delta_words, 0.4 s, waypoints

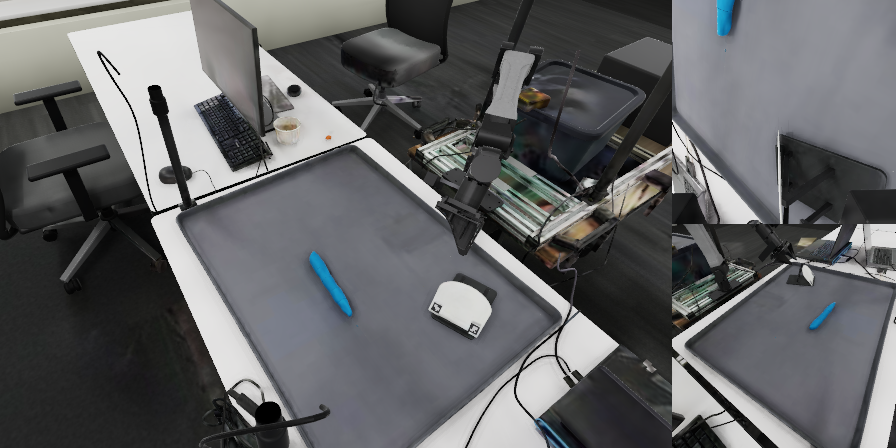R 296 669 561, -40 75 -53, 45 66 60, 30. Camera 799, 1 73 69, 100 -2 0

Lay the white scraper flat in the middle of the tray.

R left 34 down 67 near 46 ccw 3 open 1
